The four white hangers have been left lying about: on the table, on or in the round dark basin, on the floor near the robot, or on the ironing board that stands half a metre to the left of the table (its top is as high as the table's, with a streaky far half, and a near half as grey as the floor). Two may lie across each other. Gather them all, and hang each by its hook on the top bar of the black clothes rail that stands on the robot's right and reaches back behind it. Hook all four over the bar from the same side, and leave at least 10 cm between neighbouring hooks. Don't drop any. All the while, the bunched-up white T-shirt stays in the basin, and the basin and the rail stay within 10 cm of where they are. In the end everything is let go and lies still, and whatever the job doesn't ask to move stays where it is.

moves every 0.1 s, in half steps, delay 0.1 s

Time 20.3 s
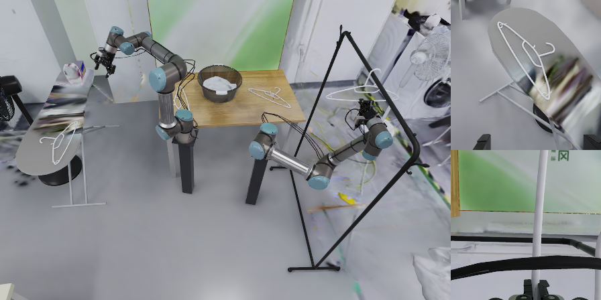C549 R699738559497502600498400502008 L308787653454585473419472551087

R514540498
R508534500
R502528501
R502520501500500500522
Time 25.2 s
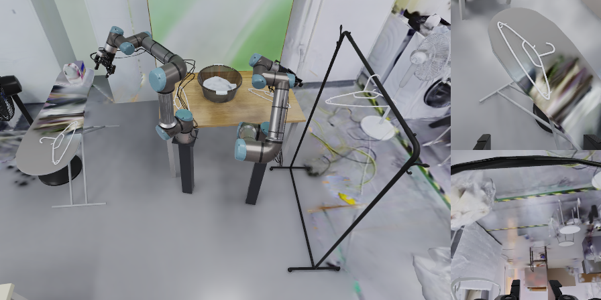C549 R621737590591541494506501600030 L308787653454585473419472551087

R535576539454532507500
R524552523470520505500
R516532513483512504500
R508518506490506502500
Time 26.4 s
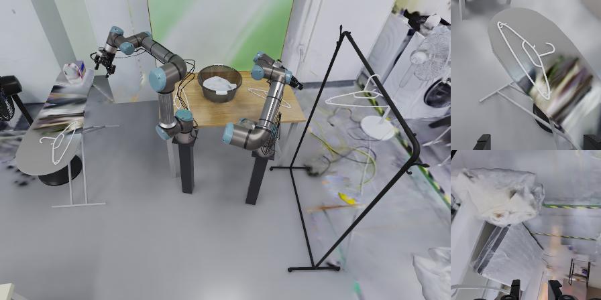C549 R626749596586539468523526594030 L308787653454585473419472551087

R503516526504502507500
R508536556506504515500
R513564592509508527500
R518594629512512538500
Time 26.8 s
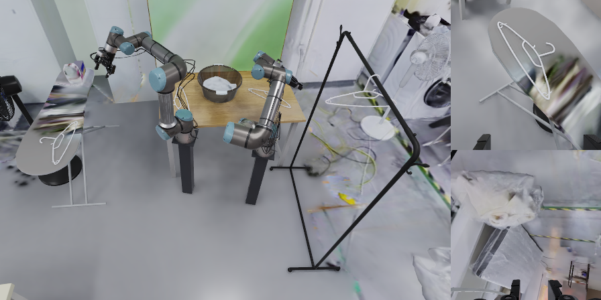C549 R626750599585542468522525594030 L308787653454585473419472551087

R524626667516516547500
R528658699521518557500
R523632663516514546500
R528654683519516551500
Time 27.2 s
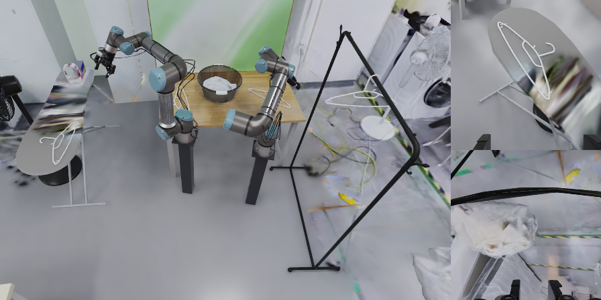C549 R629764617574558467523524594030 L308787653454585473419472551087

R530678701523518556500
R525646663520516546500
R531676688524520554500
R536702707529522559500
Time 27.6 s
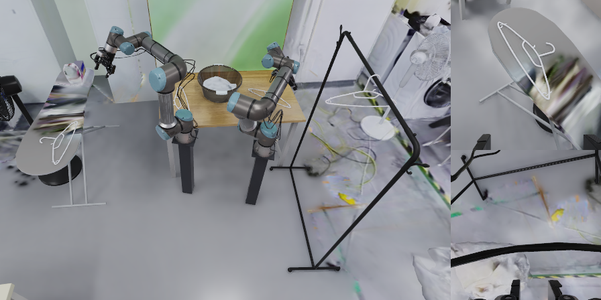C549 R632785641556577468525521594030 L308787653454585473419472551087

R530666668524518547500
R535694687530520554500
R538714699536522559500
R530674659528518546500
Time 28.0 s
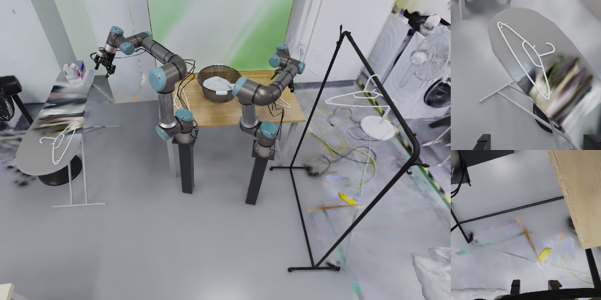C549 R636808663534590474529517594030 L308787653454585473419472551087

R535694671534520551500
R538704674536522553500
R531662637529518542500
R534674642532518545500
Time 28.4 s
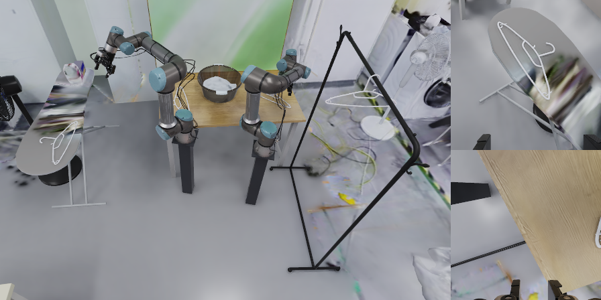C549 R639828681515597483534511594030 L308787653454585473419472551087

R535676638534520545500
R535682640537520546500
R535676631538520544500
R533658613535518541500
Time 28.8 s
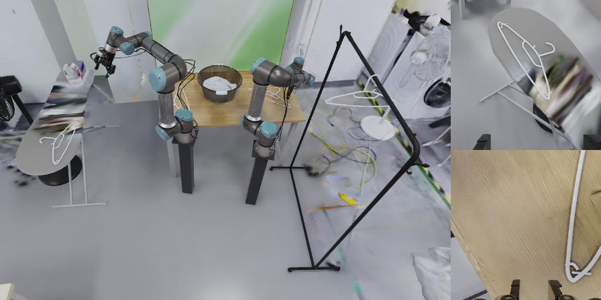C549 R643849698495600496539506592030 L308787653454585473419472551087

R527628590531516533500
R521594565523512525500
R514560540514508515500
R510534524508504508500
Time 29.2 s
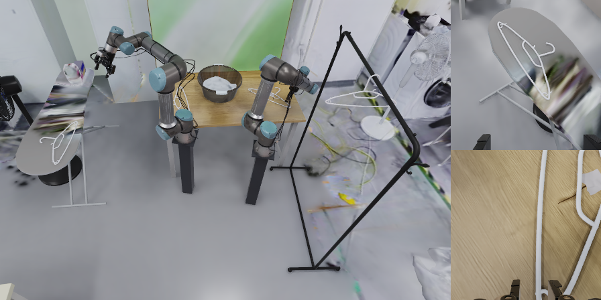C549 R646866710481598509545501589030 L308787653454585473419472551087

R507516513505502503500
R506508507
R503502503
R503502503
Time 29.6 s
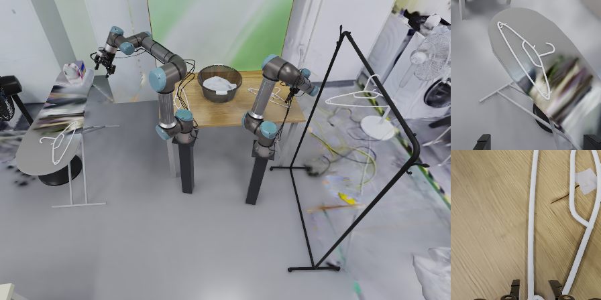C549 R647869712478597512546500589030 L308787653454585473419472551087

hold
hold
hold
hold
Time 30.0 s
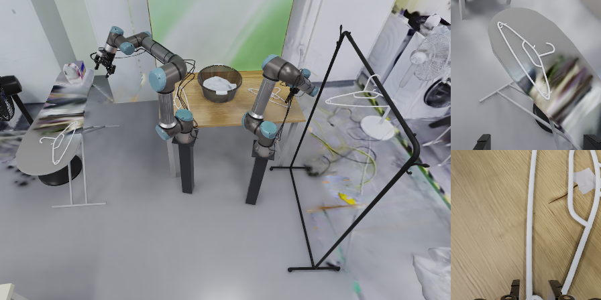C549 R647869712478597513547499588030 L308787653454585473419472551087

hold
R496510499
R494522500
R490532501
R486540502
R484544502
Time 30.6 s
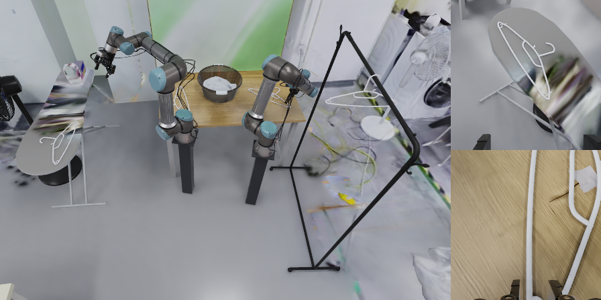C549 R647871712479597513547499588030 L308787653454585473419472551087

R484546504
R483546504
R484544504
R486536502
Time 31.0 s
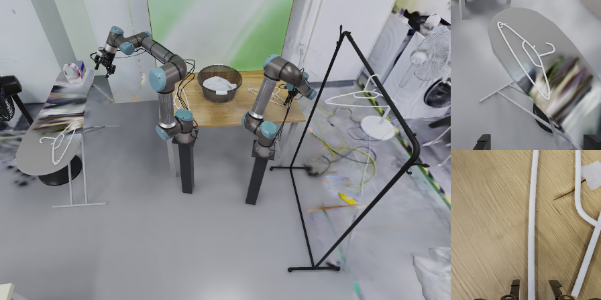C549 R645876712479597513547499588030 L308787653454585473419472551087

R488528501
R490524502
R492518502500500500494
R494514501500500500494
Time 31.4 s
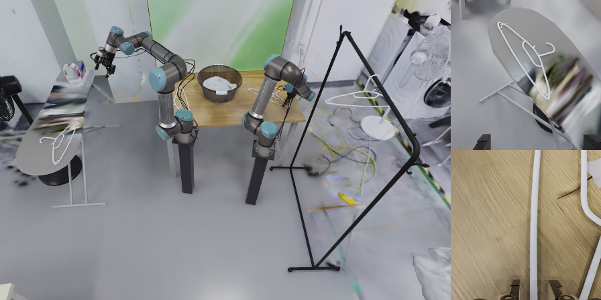C549 R644880713479597513547499588030 L308787653454585473419472551087

R496510501500500500489
R496506501500500500489
R496504501498500500489
R496504501498500500490
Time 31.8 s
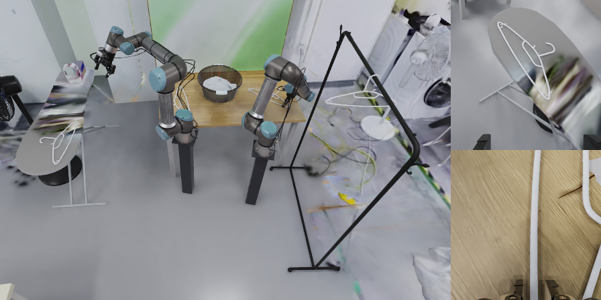C549 R644881713479597513547499588022 L308787653454585473419472551087

R498502500498500500480
R498502500500500500481
R500500500500500500485
R500500500500500500486
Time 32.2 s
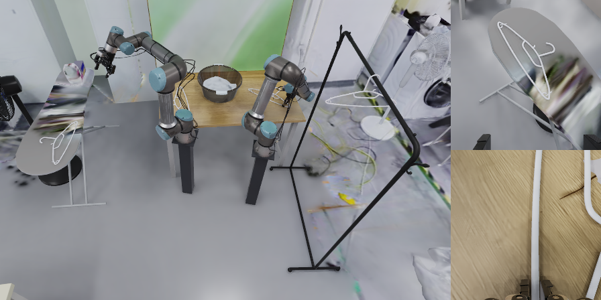C549 R643882713478597512547499588007 L308787653454585473419472551087

R500500502500500500493
R502500501500500500493
R502488501500500500493
R502476501
R502464501
R503452503
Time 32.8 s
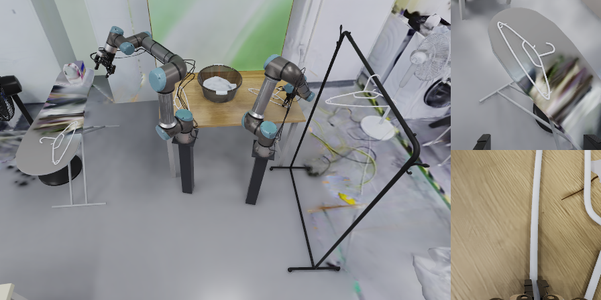C549 R643881712478597512547500588007 L308787653454585473419472551087

R505444505
R505444503
R505456503
R505468503
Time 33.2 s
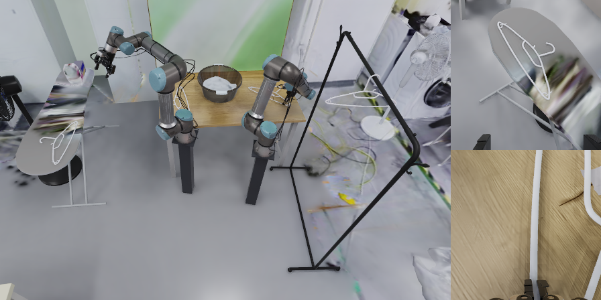C549 R643876712478597511547500588007 L308787653454585473419472551087

R505478505
R505484505
R505490505
R505494503
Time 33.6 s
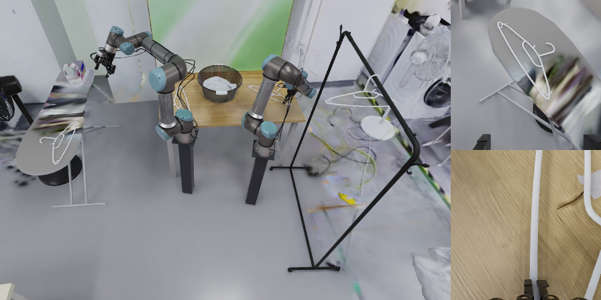C549 R643873712478597512547500588007 L308787653454585473419472551087

hold
hold
hold
hold
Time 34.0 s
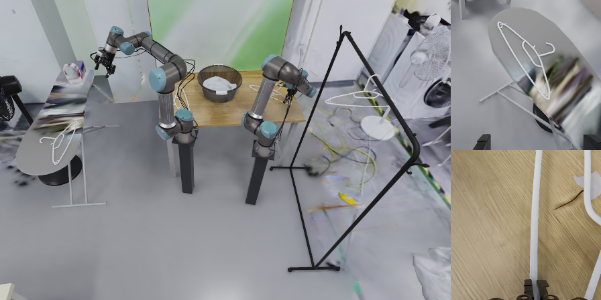C549 R643872713478597512547499588007 L308787653454585473419472551087

hold
hold
hold
R498504499
R498504499
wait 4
R502494493
R514478476500506498493
R534452446497512495493
R555420410496520491493
R570390371493528487493
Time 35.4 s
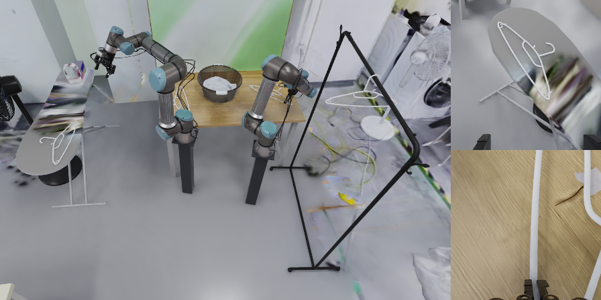C549 R646870709480597512549500587007 L308787653454585473419472551087

R577368330490536486493
R575350293489544482493
R554382330490536486493
R542378306488540485493
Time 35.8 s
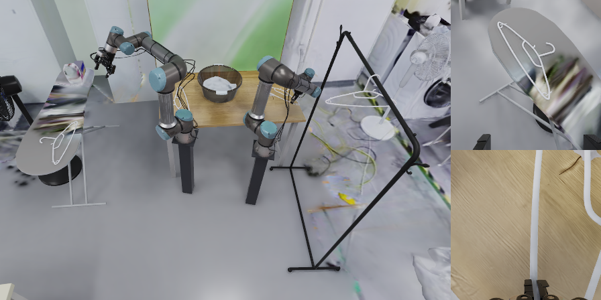C549 R654856692486598511560499580007 L308787653454585473419472551087

R522380284486544485493
R502374254483552484493
R492402300486542487493
R469410289484546486493
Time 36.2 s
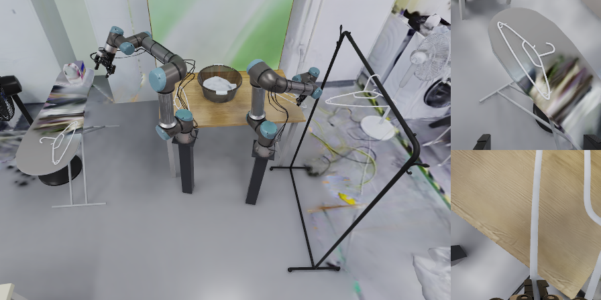C549 R658841667494600507573499568007 L308787653454585473419472551087

R445420285482550486493
R422428272480556485493
R399442272478560485493
R380458287476560486493
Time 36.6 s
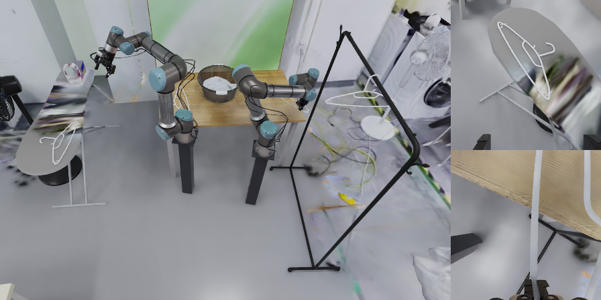C549 R652830637502600499587499549007 L308787653454585473419472551087

R371478310476558487493
R370494339477554489493
R378506368479548491493
R391514398482542492493
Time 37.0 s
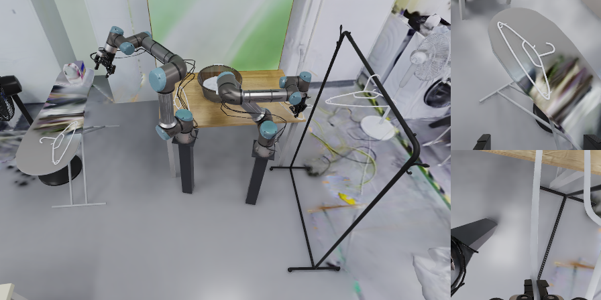C549 R639827617506599490595498530007 L308787653454585473419472551087

R410516424486534495493
R435514446489526497493
R457510468493516498493
R475506482496510499493
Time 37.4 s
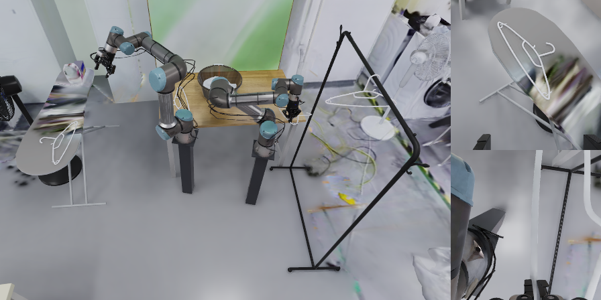C549 R627829606506598482599497514007 L308787653454585473419472551087

R487502491
R493500496
hold
hold
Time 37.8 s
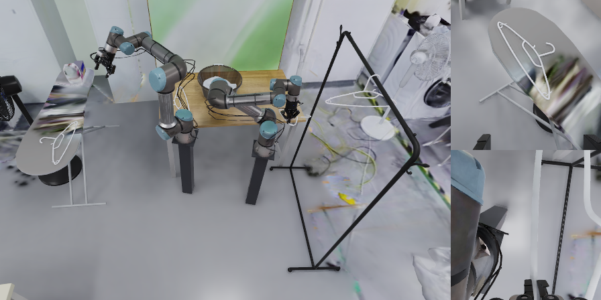C549 R625829605505598481599497512007 L308787653454585473419472551087

hold
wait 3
R504496499501502498493
R516488498502508491493
R531472492506516482493
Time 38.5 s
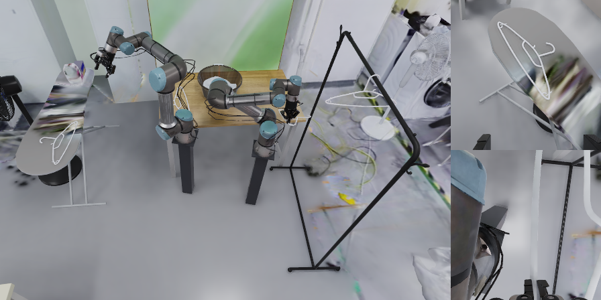C549 R625829605506598481599497512007 L308787653454585473419472551087

R550450487507528469493
R568422476507540455493
R584394464508550442493
R592366450505558431493
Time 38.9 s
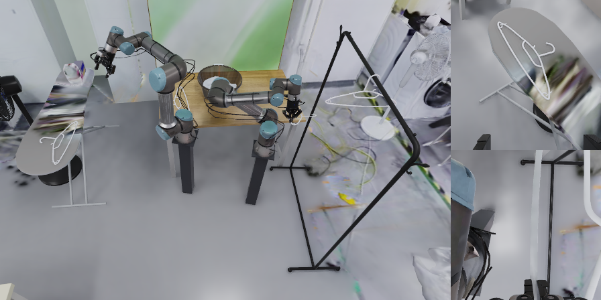C549 R631823603516597482599483498007 L308787653454585473419472551087

R593338435501564421493
R588312424492568413493
R576290417483570407493
R559272415474570406493
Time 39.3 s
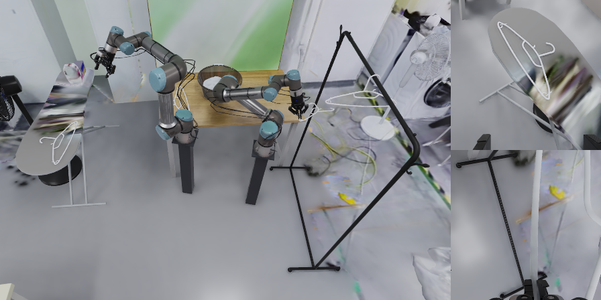C549 R642805595541588475584453473007 L308787653454585473419472551087

R541258419464570408493
R524250432455568412493
R511250452444564419493
R503258472436562427493
